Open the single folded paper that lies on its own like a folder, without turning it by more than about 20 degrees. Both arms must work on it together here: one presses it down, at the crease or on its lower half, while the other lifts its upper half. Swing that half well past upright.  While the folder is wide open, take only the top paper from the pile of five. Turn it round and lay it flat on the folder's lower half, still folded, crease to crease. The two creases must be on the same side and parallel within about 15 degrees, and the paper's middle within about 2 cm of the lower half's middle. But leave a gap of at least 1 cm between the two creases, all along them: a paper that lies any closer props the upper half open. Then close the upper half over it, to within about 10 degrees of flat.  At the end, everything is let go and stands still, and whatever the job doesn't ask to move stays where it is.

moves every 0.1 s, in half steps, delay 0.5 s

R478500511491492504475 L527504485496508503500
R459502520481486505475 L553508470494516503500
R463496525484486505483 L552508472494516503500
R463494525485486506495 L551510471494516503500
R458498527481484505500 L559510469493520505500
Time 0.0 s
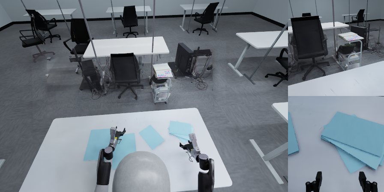C545 R578767374483559579598500521070e576754250 L439760408518526595598503481069e423757268

R463496525484486505500 L551510471494516506500
R465496526484486505500 L550510473495516504500
R461504524479484504500 L560514467493520505500
R473508519479486500500e583410560 L552512472493516505500
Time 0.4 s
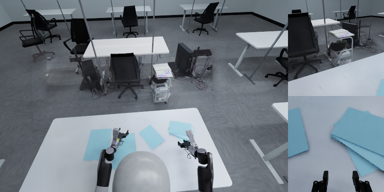C545 R570768377474567570595507529046e582751258 L448761404526530592596503471069e422757267

R477506524479486500500e555422570 L551512474494516503500
R467504527480484503500 L560512471494518503500
R473498528485488503500 L549510477495516504500
R467500527484488505500e505450569 L551512478495516504500
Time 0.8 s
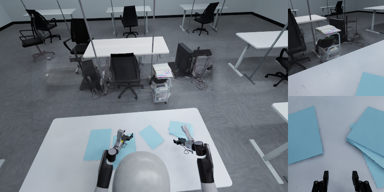C545 R560767382462572558591518538045e591745269 L460763398537535586591504459069e420757266

R462506527479484504500 L558518475493518505500
R471502527485486503500 L554516477493516505500
R467502527486488504500 L552518481495516504500
R459514525481486505500 L558524478495520504500
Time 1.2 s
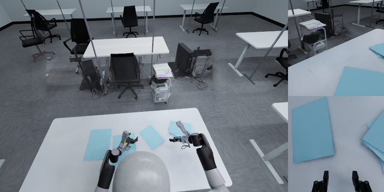C545 R553770385454578542586526544045e601730283 L471766392546540579586504448069e418757266

R461512524484486505500e468456569 L549522482495518504500
R471520523485486506500e463454566 L548524488494516506500
R483530518484486505500 L550530489493516505500
R485532515485488503500 L548526488494516503500
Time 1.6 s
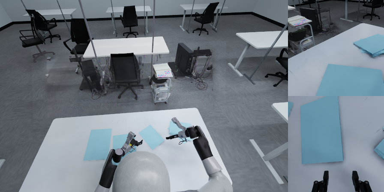C545 R546772389448581526580536548045e599722296 L482769387554545571579503439069e418756269

R489516512492494502500 L528514495497508501500
R494504506 L520514502499506502500
L519520504498508503500
L519518504499508502500
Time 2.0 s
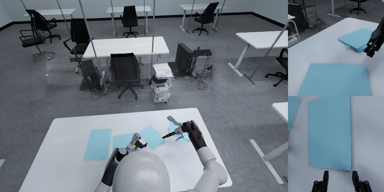C545 R539776392442581510572546551045e593715309 L493775384561549562571502429069e418756273

Re502484505 L517514503499506502500
Re502482505 L513514501497506501500
R509500500 L512510502
R502500501 L510508503499504502500
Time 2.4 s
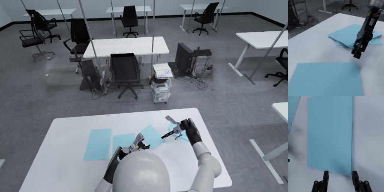C545 R537780394440580503570550551045e586712315 L498779382564552556565501424069e419756277

L513508501
L510508503499504502500
L508508502
L503502502
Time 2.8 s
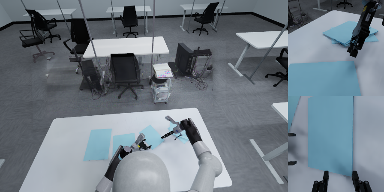C545 R537779394441580503570550552045e587710316 L501782383566553553562500422069e419755280

hold
hold
hold
R483514518507500492500 L503506499500502500500
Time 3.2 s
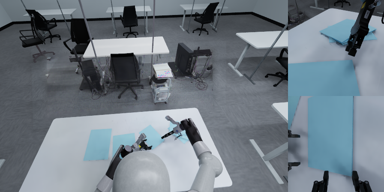C545 R537780394440580503570550551045e587710316 L503784383567555550560500420069e420755282

R471524532511502488500 L504510497
R454524529510500490500 L501512498
R460522521509500491500 L501510498500502500500
R468518516507498492500 L502510497
R478510506 L499508497
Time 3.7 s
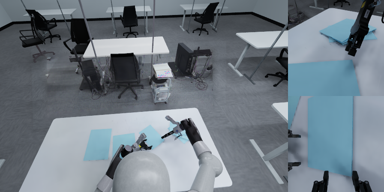C545 R537780395442581504571548552045e586710316 L503784383567555550560500420069e420755282

R487512502501496489500 L500508500
R496516500501496482500 L500512500
R489516496500496484500 L502512501
R488512498501496487500 L502510501
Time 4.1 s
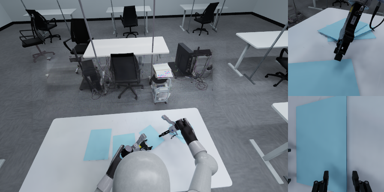C545 R532785401449585511575538554045e582713318 L504786383568554549559500419069e420755282

R490510497499496493500e493490508 L502508501
R490510497e497490505 L502510501
R500510500 L502508501
R498508499 L500506500
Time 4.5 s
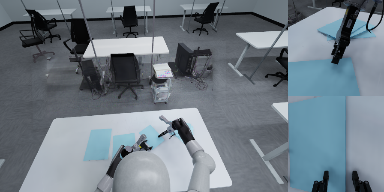C545 R531788402456589512577531556045e579713319 L504787383568554549559500419069e420755282

R497510498
R497512498
R496510495
R497510494
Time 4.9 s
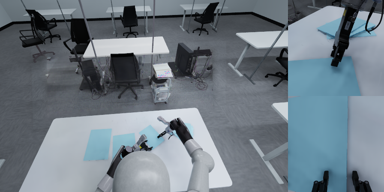C545 R530790401460591511578527557045e577712321 L504789383568555549559500419069e421755282

R497510494
R497510494
R497510494
R498510492
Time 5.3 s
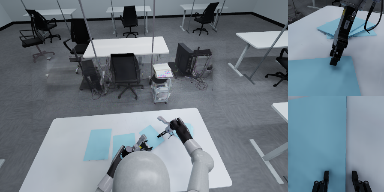C545 R530790402460591512578527557044e577712321 L504790383568555549559500419069e421755282

R498510492
R498510492
R498510492
R498510492
R498510492
R498510492
R498510492
R495502493 L500498500
R495496493 L499496502
R495496493 L499496502
R494498494 L499496502
R489500491 L499496502
R487500490
R490502490
R492502493 L499502502
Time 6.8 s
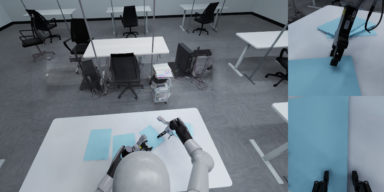C545 R529790401460591511578527557044e577712321 L504790383568555549559500419069e421755282

R492502493e507490499 L498504499
R494500494e508486502 L498506499
R499500497 L498508499
R497500498 L498510499
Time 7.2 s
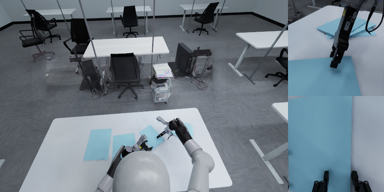C545 R528789401460591511578527557044e578712320 L504789383568555549559500419069e421755282

R493500496 L498508499
R496500495 L500506500
R496500495 L500504500
hold
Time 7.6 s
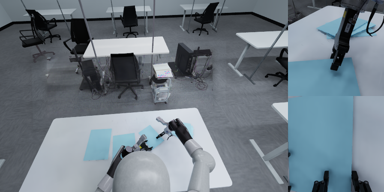C545 R527790400460591511578527557044e578711321 L504790383568554549558500419069e421755282

R497500496
hold
hold
hold
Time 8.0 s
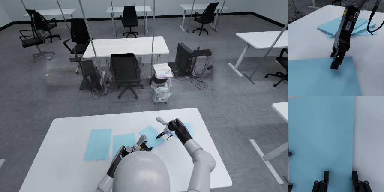C545 R526790400460591511578527557044e578711320 L504791383568555549559500419069e421755282

hold
L501504498
L501504498
L501504498
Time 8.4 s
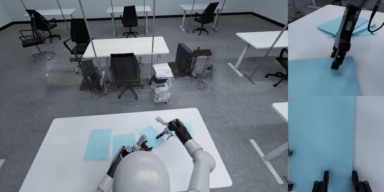C545 R526790399460591511577527557044e579711320 L504791383568555549559500419069e421755282

hold
hold
hold
hold
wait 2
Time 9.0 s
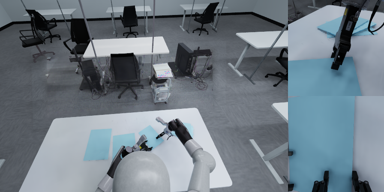C545 R526790399460591511578527557044e579711320 L504791383568554549559500419069e421755282

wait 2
R498500499 L503504502
R497500498 L507506504
R498490499499502506500 L505504503
R498480499497502514500 L502504501
R497468501495504525500 L499504502
R497462501497506530500e523488492 L497504501
R496456500497508535500 L497502501
R497454496496508537500 L497502498
R496452495496510537500 L498498499
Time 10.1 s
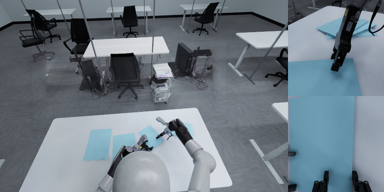C545 R526789399458590510577530556044e580711320 L506791384568554549559500419069e422755283

R501456494496512532500 L497494501
R491456491495508520500 L497494501
R485460487496504511500 L496494500
R478464486 L495492502
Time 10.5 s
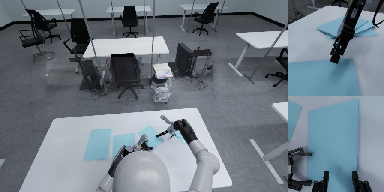C545 R525780398439579510571548552045e584710318 L506791384568554549558500419070e422755283

R483474486503500499500 L496492503
R485480487e518486492 L496492503
R491488491e514482496 L497492505
R496492495 L497492505
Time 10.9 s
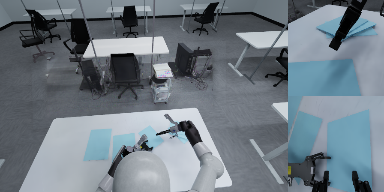C545 R523771397426566512563563546045e589711314 L506791383568555549559499419070e422755283

R493490496502500497500 L498492503
R492490493 L498494503
R492492493 L499496502
R492494493503502499500
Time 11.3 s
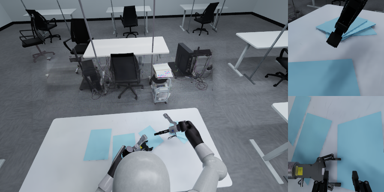C545 R519766394425565512562564545045e592710312 L505791383568555549558499419070e422755283

R492494493e511482497
R494494494e509476500
R502496501
R501496503
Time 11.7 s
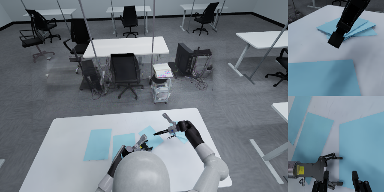C545 R518764393426566512563562546045e593708311 L505790383568555549559500419070e421755283

hold
hold
hold
R519508511501498482460 L496496500
